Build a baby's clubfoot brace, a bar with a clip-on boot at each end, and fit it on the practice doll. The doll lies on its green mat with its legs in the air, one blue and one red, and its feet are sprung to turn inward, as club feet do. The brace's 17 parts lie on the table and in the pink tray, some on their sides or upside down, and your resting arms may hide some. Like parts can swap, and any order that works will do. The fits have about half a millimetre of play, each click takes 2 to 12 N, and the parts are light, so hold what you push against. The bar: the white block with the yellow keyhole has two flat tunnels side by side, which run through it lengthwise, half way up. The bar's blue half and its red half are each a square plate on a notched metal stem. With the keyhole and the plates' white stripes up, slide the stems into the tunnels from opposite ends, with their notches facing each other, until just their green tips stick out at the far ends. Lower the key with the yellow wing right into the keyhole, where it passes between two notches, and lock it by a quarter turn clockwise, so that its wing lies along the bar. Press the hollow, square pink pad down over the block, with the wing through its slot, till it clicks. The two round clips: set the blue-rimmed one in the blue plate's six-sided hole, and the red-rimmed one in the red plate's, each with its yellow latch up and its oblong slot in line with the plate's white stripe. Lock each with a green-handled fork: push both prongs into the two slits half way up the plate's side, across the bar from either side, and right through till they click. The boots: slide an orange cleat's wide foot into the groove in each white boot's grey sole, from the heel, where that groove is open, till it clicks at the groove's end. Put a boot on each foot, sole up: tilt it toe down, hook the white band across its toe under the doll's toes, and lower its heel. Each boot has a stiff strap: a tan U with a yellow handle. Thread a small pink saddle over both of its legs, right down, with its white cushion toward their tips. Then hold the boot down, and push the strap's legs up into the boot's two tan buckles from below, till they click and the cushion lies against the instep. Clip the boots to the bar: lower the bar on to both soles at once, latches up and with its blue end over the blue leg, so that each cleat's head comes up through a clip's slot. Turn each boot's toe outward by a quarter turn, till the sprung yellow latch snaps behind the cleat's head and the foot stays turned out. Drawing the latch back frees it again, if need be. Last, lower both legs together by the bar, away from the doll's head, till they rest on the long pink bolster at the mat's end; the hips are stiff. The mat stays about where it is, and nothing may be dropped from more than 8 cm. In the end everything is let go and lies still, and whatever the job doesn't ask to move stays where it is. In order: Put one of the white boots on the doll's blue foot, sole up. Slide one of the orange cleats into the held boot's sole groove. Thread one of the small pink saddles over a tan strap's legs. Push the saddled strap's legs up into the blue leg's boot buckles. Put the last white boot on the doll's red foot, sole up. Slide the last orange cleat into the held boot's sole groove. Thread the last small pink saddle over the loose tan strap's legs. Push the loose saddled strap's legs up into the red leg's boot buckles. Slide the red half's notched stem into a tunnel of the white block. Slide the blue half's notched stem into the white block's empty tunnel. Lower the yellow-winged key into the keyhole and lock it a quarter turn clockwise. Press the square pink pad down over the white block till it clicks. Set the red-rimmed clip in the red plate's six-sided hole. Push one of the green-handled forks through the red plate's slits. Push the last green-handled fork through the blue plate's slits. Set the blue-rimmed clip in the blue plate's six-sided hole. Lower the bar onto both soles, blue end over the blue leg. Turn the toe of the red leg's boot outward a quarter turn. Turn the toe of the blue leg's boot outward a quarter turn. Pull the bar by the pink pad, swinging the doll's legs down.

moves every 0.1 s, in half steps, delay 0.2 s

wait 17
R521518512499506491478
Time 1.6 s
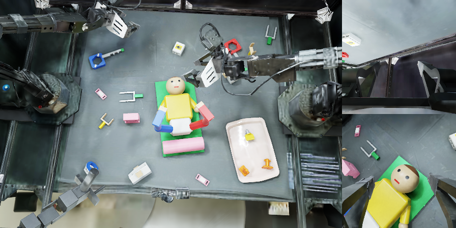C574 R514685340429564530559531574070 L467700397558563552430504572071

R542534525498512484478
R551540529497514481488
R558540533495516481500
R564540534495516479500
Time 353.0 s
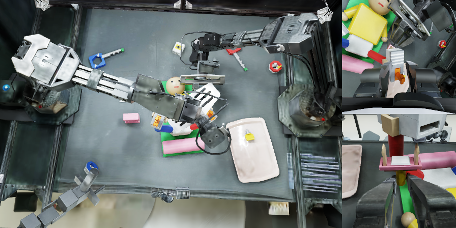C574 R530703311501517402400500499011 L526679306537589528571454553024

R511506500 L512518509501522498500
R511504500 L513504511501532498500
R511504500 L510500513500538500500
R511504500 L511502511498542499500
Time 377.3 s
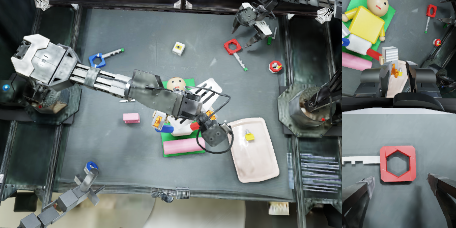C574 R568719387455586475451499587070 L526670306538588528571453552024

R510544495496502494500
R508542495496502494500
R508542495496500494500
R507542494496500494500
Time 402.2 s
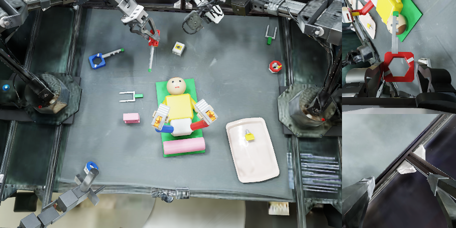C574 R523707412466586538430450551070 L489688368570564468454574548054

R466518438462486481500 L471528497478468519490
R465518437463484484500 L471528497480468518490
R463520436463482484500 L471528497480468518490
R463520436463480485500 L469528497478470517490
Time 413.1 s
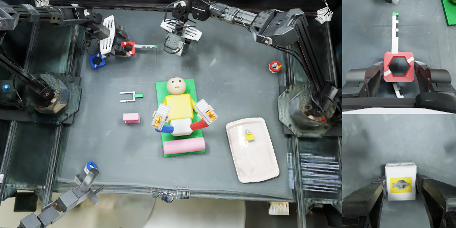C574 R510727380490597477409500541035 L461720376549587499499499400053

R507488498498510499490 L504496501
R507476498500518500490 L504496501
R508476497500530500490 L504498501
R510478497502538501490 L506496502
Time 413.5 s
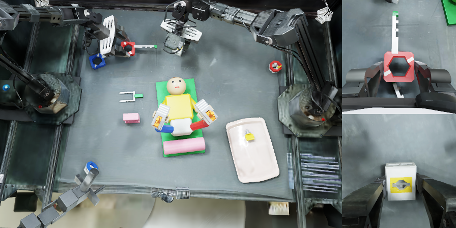C574 R510727380489597477410501543036 L461720376549587499499499400053

R506480500502542501490 L506494502
R506480500504542501490 L505494504503500499490
R506482500502542501490 L507494503
R507482498504544501490 L505494504
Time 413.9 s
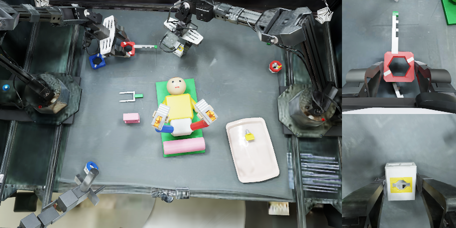C574 R511726379486597479422502562036 L461720376549587499499499400053

R508482501503544503490 L506494502
R508482501503542503490 L506494502
R508484501504542501490 L507492503
R506484500504542501490 L507492503
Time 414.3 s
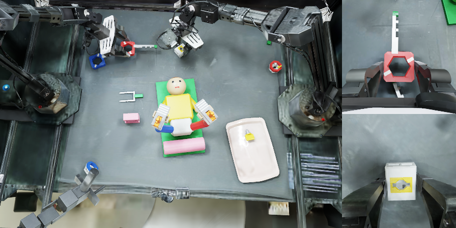C574 R512726378481597484441502581036 L461719376549587499499500400053

R507484498504542501490 L507494505
R505484498504542501490 L509492504
R506486496504540501490 L530500505502500501490
R506484496504540501490 L551508507500500504490
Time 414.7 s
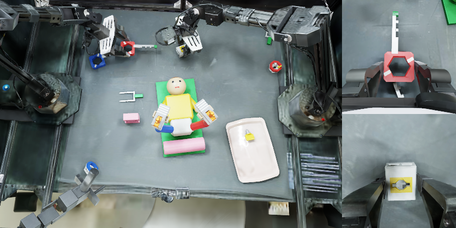C574 R513726378478597490465502594036 L461719376549587499499500400053

R508486497504538501490 L562514501502502507490
R505486498504536501490 L558516499502502507490
R504486500504526501490 L547512501
R504496501504516501490 L538508502
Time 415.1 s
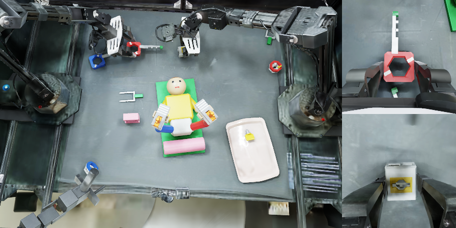C574 R514726377476597496490502599036 L468721377546589499499499400053

R504504501504510501490 L532508502
R501506503504506501490 L530506501
R502502501 L523502501
L523502502
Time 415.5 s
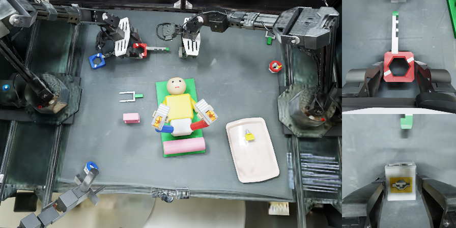C574 R514726377476597499500501600036 L473723377545590499499500400053

L523502501
L526502499
L526502499
L521502502
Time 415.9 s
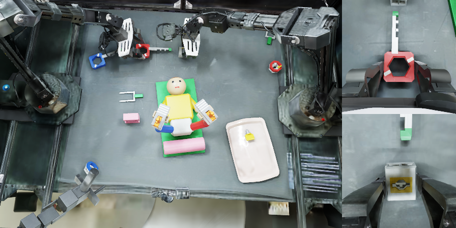C574 R514727378475597500500500600036 L475724377545590499499500400053

L514498501
L513496501
L510496502
L510496502
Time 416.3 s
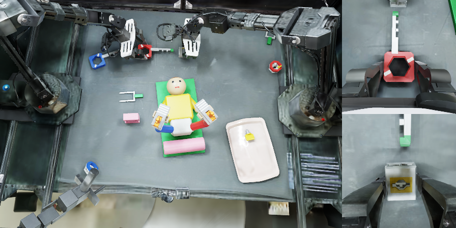C574 R514727377475597500501500600036 L477725377544590499499500400053

L509496499
L508496501
L510494502
L509496499
L510496502
L510496502
L510496502
L509496499
L510496502
L507496498
L507496498
L507498498
L506498500
L504498500
L506496500
L506496500
L504498500
L504498500
L506498500
L504498500
L506496500
L506496500
L506496500
L506496500
L506496502
L504498500
hold
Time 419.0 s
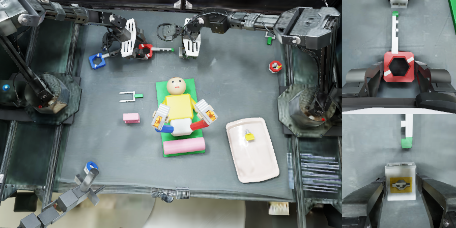C574 R514727377476597500501500600036 L478725377545589500499500400053

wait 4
L507500498499500502490
L513502501497498503490
L511502500
L511502500
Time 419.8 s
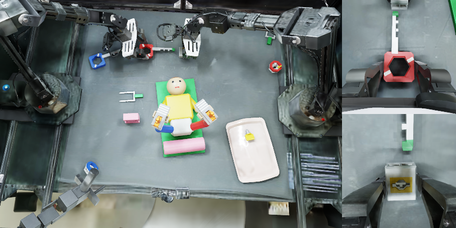C574 R514727377476597500501500600035 L479725377545590500500500400053

L511502498497500501490
L511502500
L507500498
hold
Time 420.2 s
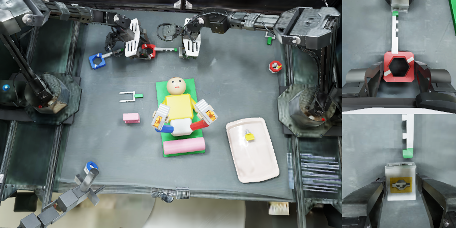C574 R514727377476597500501500600035 L481725377544590499500498400053

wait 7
L503500499
L504500500
L506500500498500499490
L508502501
L507500503
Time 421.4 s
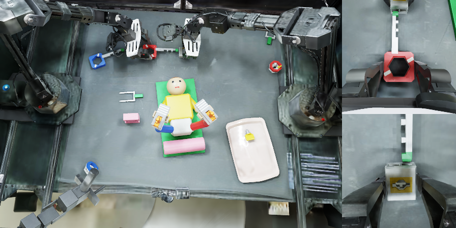C574 R514727377476597500501500600035 L482725377544590498500498400053

L506500500498500499490
L504500500
hold
hold
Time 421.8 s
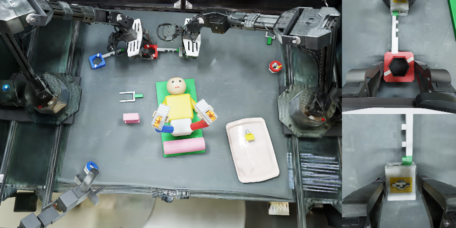C574 R514727377476597500501500600035 L483726377544590497500497400053

hold
L506502500499500497490
L513504499500500496490
L517504500500500494490
L511504500
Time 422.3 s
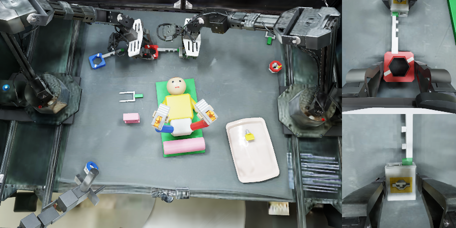C574 R514727377476597500501500600035 L484726377545589496500496400053

L509500499
L506498500
L504498500
L506498500
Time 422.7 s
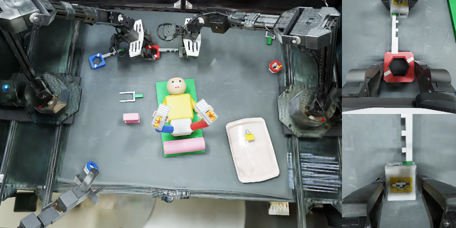C574 R515727377476597500501500600035 L485727377546589496500495400053

L506496500
L504498500
L504498500
L504498500
L504498500
L504498500
L504498500
L504498500
L504498500
L503500499
L504498500
L520500499
L537500499501502496490
L545502496500502496490
R494500493 L546502492
R489502485 L500500500500500500490
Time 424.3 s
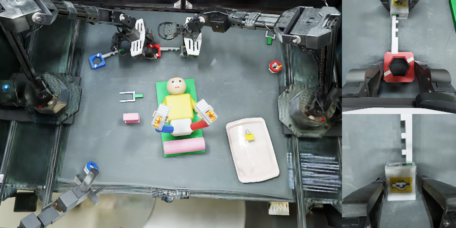C574 R516727379476597501502500600036 L487727378547588497500496400053

R491502486 L500500500
R492500488 L501500498
R494500487
R494500487
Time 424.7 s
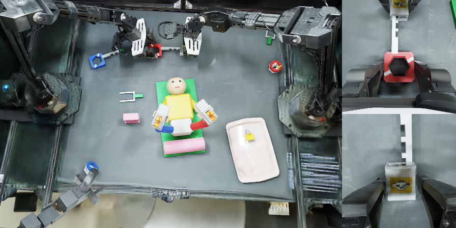C574 R515727379475597501502499600036 L487727379547588497500497400054

R494500489
R494502487 L499500502
R496500488
R496502488
R495500490
R496502488
R495500490
R497500490
R495500492
R495500492
R497500490
R495500492
R497502492
R497500490
R495502490
R497500490
R497500492
R498496495 L500494500
R500492496 L502488501499502502490
R497492497 L502490501
R498494499 L501490503
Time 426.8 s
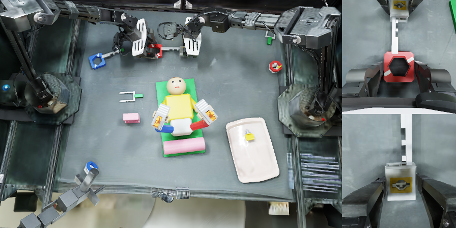C574 R515727379475597501502499600036 L487727378546588496499496400054

R497492501 L512492502
R497492501 L521492502
R497494501 L527494502
R497494501 L535492503
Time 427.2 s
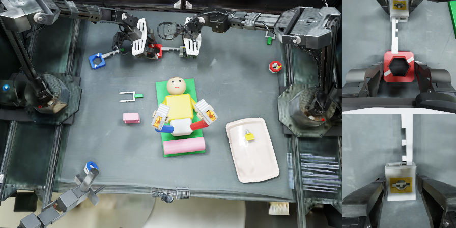C574 R515727378476597500502500600036 L488726378545589496499496400054

R493494497 L530492501
R488494491 L532490495
R487492490 L534490494
R485494488 L539490494
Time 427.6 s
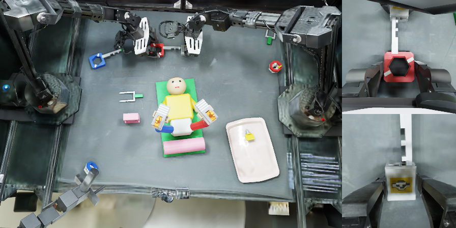C574 R517727380477597501503500600036 L489727379544590496500496400054

R484492487 L542490493
R481494482 L543490489
R480494479499496504490 L546490486
R478492479500494504490 L540490486
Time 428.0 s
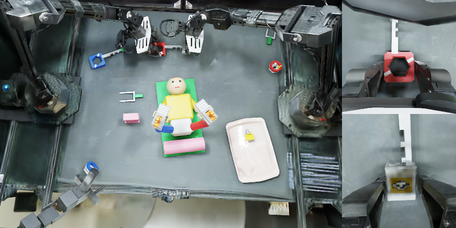C574 R518727381477597501504500600036 L491727380544590496501496400054

R478492479500496504490 L536490484
R475494475499496504490 L534490483
R475494475499496504490 L534490483
R475492477500496504490 L533492481
